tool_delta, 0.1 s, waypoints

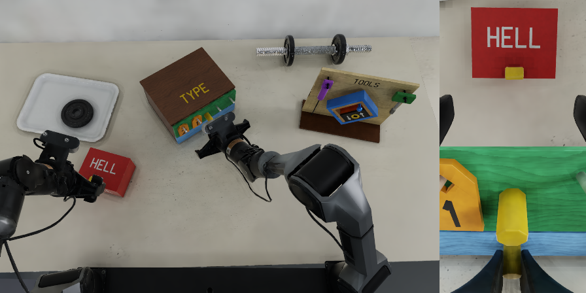R -21 838 404, -48 55 68, 82 0 57, 14. L -314 709 210, 7 97 25, 96 0 -27, 104. Camera 865, 0 92 38, 100 -1 0

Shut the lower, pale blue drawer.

R502500501499500501518 L499500501500500500501
